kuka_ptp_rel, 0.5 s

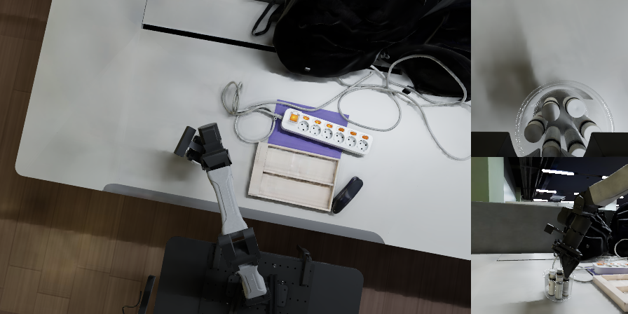R joints 26 127 106 -51 -21 -45, 409 235 88, 9 43 -90, 96 -26 -3, 22. Camera 326 114 1508, 7 2 -100, 18 -98 -1

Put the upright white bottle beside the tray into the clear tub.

PTP_REL {A1 -0.02, A2 -3.17, A3 -0.52, A4 -0.42, A5 0.03, A6 -0.34}
GRIP(29.1)
